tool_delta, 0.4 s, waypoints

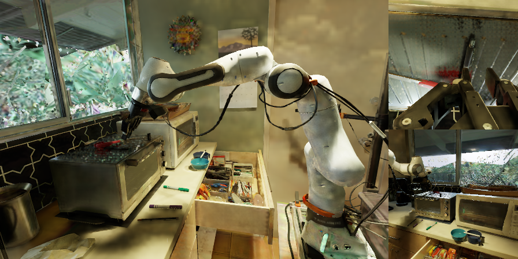R -297 200 792, -50 86 8, -17 -1 -99, 27. Camera 517, -1 23 97, 100 4 0

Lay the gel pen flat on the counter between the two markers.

R494495509503502503501
